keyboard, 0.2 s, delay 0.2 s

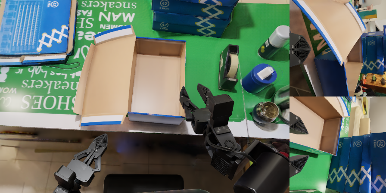R 153 622 247, -16 47 87, 98 0 18, 45. L -143 731 104, 43 35 83, 89 0 -46, 0. Camera 797, 0 94 34, 100 0 0

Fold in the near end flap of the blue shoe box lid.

R> a1 f7 w9 e2 x1 L> d6 f2 w9 e1
